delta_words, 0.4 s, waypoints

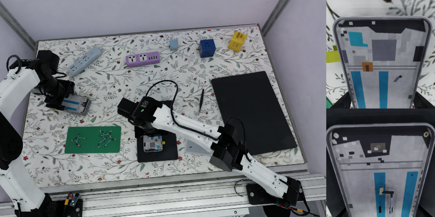R -48 772 194, 1 100 -1, 100 -1 8, 76. L -401 753 323, 0 100 -1, 21 1 98, 76. Camera 790, 0 93 36, 100 0 0

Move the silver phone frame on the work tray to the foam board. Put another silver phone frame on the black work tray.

R right 58 up 42 away 7 tipright 1 close 8 L right 72 up 17 near 24 cw 7 close 10
